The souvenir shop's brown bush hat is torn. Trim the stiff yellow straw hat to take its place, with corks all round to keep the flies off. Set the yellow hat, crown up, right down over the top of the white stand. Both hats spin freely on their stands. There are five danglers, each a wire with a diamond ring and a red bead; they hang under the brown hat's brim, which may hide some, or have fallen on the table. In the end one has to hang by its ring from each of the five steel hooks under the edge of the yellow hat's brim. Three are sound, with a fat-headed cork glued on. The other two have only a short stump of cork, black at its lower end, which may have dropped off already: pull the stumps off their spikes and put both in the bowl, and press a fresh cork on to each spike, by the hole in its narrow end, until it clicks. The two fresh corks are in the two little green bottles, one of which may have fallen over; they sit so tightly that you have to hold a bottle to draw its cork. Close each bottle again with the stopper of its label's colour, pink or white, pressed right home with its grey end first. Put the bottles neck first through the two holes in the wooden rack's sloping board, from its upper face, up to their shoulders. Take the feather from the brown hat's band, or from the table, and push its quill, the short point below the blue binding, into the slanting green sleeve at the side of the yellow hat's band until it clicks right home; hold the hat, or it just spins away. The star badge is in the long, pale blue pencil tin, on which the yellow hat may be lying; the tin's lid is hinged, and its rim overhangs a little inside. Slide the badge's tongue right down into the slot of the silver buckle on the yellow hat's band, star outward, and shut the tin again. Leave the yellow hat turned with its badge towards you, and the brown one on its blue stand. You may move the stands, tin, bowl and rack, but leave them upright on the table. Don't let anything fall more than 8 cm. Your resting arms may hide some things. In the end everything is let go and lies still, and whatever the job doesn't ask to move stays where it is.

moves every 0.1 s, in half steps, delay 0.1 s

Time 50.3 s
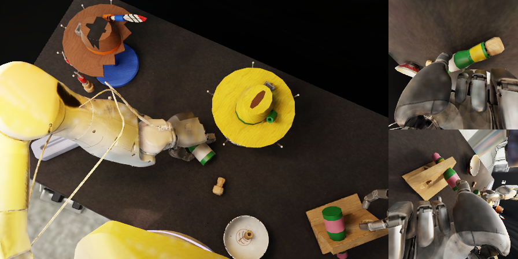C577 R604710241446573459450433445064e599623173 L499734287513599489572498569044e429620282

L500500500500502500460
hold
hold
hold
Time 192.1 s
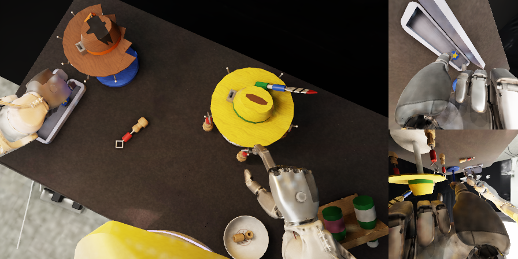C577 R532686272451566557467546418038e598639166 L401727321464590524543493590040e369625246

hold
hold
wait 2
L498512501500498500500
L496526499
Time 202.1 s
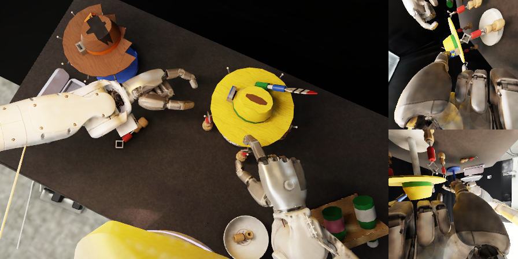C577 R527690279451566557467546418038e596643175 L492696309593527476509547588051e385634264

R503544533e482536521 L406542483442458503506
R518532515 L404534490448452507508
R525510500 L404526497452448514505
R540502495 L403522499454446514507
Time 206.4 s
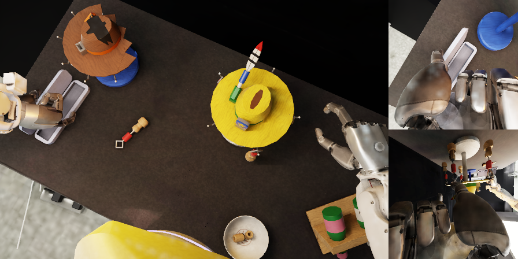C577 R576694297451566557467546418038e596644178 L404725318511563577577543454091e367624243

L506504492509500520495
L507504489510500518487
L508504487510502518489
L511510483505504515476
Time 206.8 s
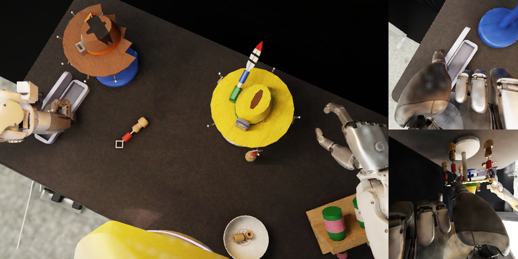C577 R576693297451566557467546418038e596644178 L405726316503559581571556457078e367623242

L515514482501504508481
L513514487494504496485
L508514491489504487492
L504512494489502485493
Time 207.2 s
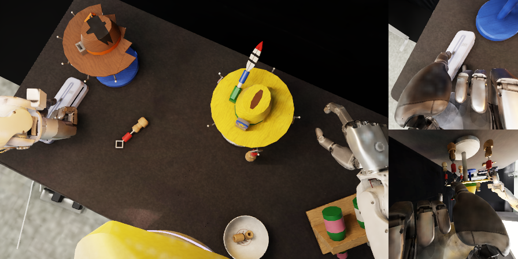C577 R576693297451566557467546418038e596644178 L408729313506561579569555453046e368624243

L503510497489502485500
L501504497495500491500
hold
hold
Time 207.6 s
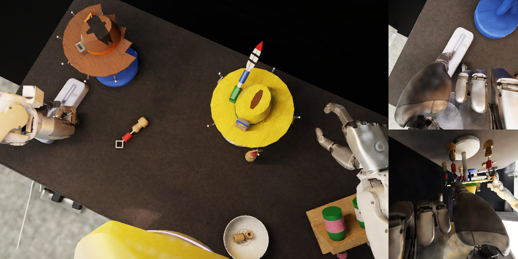C577 R576693297451566557467546418038e596644178 L409730313511564576572548450041e368624244

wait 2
L500482500
L500464500
L513456494497502497500
L527454487493504492500
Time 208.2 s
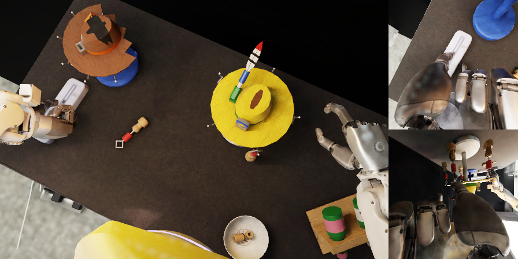C577 R576693297451566557467546418038e596644178 L409725312511564576572548449041e367623242

L563480468485508482500
L597506450478510474500
L612514443475512469500
L612516443475514469500
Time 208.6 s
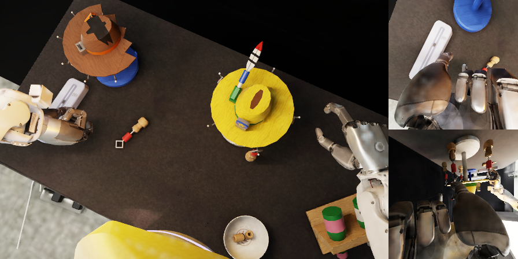C577 R576693297451566557467546418038e596644178 L425722304526570566574529440041e367623242

L599514450476514472500
L588512453479512475500
L562508466486508484500
L541506478490504489500
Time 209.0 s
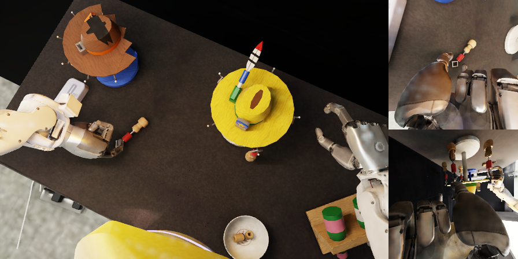C577 R576693297451566557467546418038e596644178 L445725294545573551572505430041e372627250

L520502491496502493500
L506500498
hold
hold
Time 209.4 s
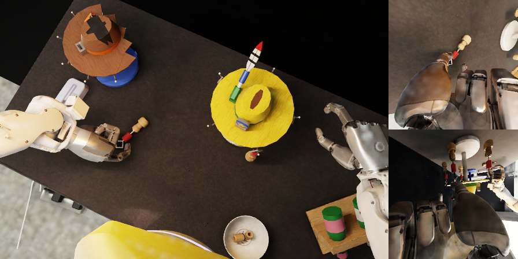C577 R576693297451566557467546418038e596644178 L448725292549572549571500429041e374628252

L503516503502502499500
L507530508503504497500
L510536509
L512536511
L509526508
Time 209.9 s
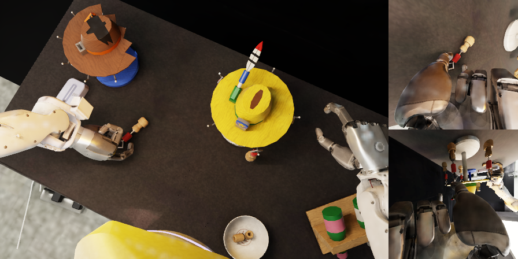C577 R576693297451566557467546418038e596644178 L450732294551571549570500428041e377631256

L506518504
L503512501502500499491
L502508499502500499491
L500506500500500500491
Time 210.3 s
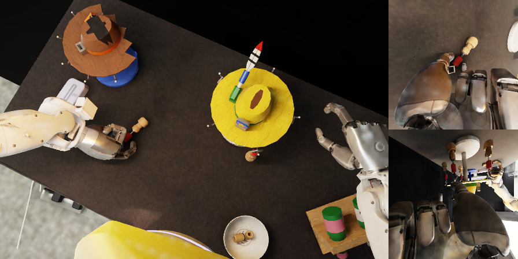C577 R576693297451566557467546418038e596644178 L451735295551571549569500428033e379633258

L500506500500500500495
L502504499500500500494
L500504500
L500504500500500500480
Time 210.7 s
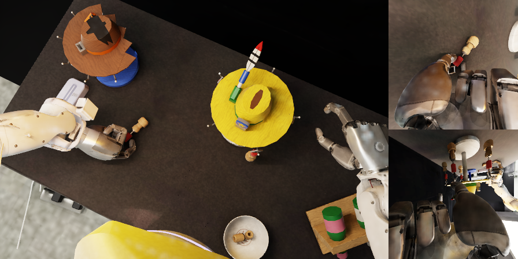C577 R576693297451566557467546418038e596644178 L451736295551571549569500428022e380634259

L499502503500500500481
L498502501500500500490
L500502500500500500490
L500500500501500502490
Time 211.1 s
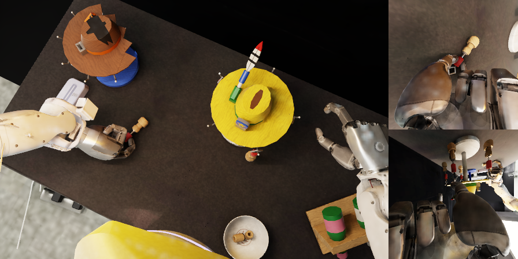C577 R576693297451566557467546418038e596644178 L451736295551571549570499428014e380634259

hold
hold
hold
hold
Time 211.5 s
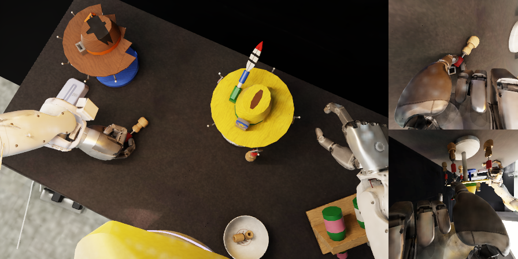C577 R576693297451566557467546418038e596644178 L451736295551571549570500428014e379634258

L498484501
L498466501
L504450501504506501490
L508442499510512505490
L519456500523528513490
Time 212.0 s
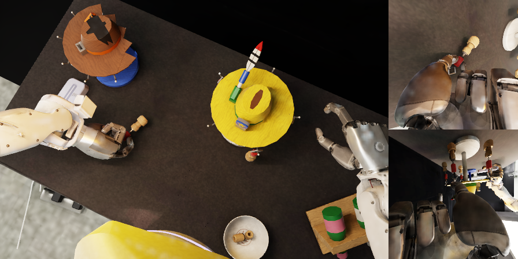C577 R576693297451566557467546418038e596644178 L451728295551570549567503426014e377631256

L529470499536544519490
L537472496541550522490
L537472496543550521490
L535476497546550516490
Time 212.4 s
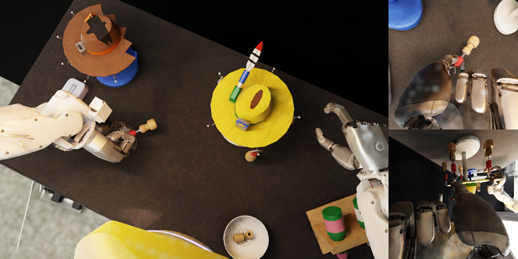C577 R576693297451566557467546418038e596644178 L458722293557565550537534414014e376628256

L535480497547550514490
L535482497547550514490
L534482495546550512490
L534484495546550510490e514488516
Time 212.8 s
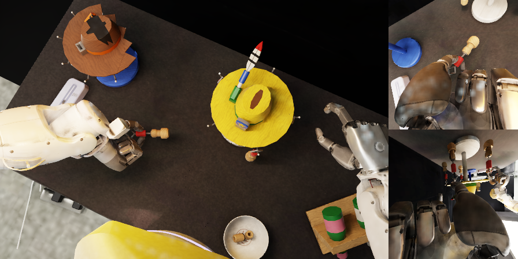C577 R576693297451566557467546418038e596644178 L465718292570554547499566425014e377628257

L534484495546552510490e517486520
L535482497546554510490
L534486495544552511490
L534488495544552511490
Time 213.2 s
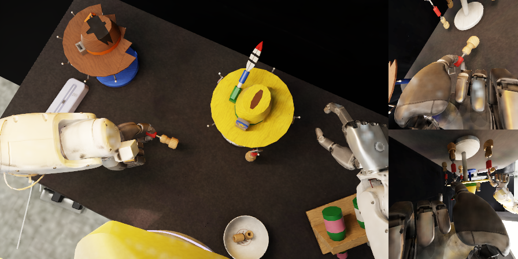C577 R576693297451566557467546418038e596644178 L473714291584545532467587465014e381626261

L532490494544552511490
L532490494544552512490
L532488495544550512490
L532488495546550510490
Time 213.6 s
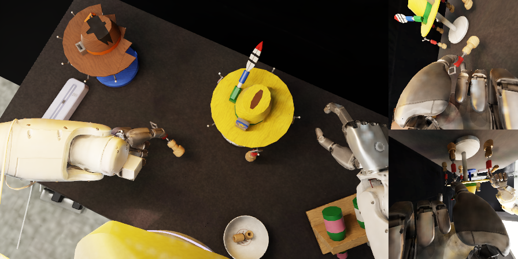C577 R576693297451566557467546418038e596644178 L478713289588544515454589506014e385624265

L532488495547550509490e534476526
L533486497551548508490e539474529
L533484497551546508490
L530488496550546504490
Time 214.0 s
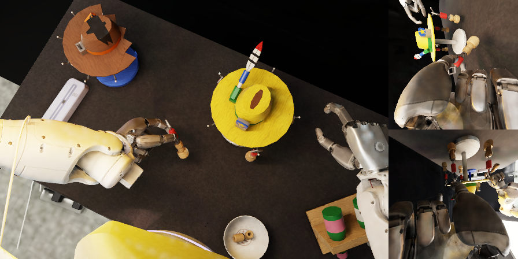C577 R576693297451566557467546418038e596644178 L485710289588548499460574554014e392620270

L531488498551548502490
L531490498551548502490
L531490498551546500490
L533492497538536500490
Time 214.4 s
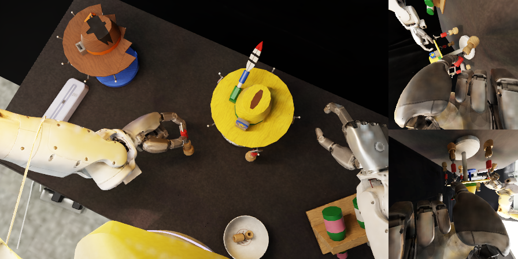C577 R576693297451566557467546418038e596644178 L491708289585552487487545588014e400617274

L536494500528526501490
L537498502515512499490
L536500500e520514508
L519500500
